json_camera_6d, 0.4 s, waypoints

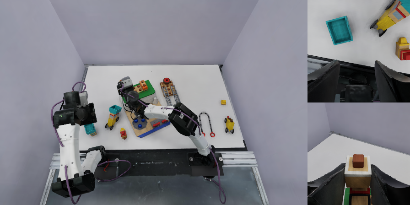R -190 -118 923, -44 -83 33, 89 -38 24, 31. L -342 95 809, -13 4 99, 97 -21 13, 55. Camera 950, 1 -51 -86
{"right": {"position": [-0.190, -0.118, 0.923], "rotation": [0.071, -0.399, -0.914, 0.895, -0.380, 0.235], "gripper": 0.031}, "left": {"position": [-0.342, 0.095, 0.809], "rotation": [-0.213, -0.977, 0.011, 0.969, -0.210, 0.134], "gripper": 0.055}}

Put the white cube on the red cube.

{"right": {"position": [-0.188, -0.119, 0.926], "rotation": [0.069, -0.399, -0.914, 0.898, -0.374, 0.231], "gripper": 0.017}, "left": {"position": [-0.342, 0.095, 0.809], "rotation": [-0.212, -0.977, 0.012, 0.969, -0.209, 0.134], "gripper": 0.055}}
